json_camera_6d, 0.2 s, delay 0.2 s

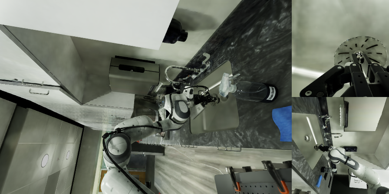R 435 17 899, 97 -2 25, -20 57 80, 15. Camera 555, -98 -11 -14
{"arm": {"position": [0.435, 0.017, 0.899], "rotation": [0.160, 0.821, -0.549, -0.195, 0.571, 0.797], "gripper": 0.015}}

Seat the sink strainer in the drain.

{"arm": {"position": [0.455, -0.012, 0.964], "rotation": [0.156, 0.772, -0.616, -0.179, 0.635, 0.751], "gripper": 0.000}}
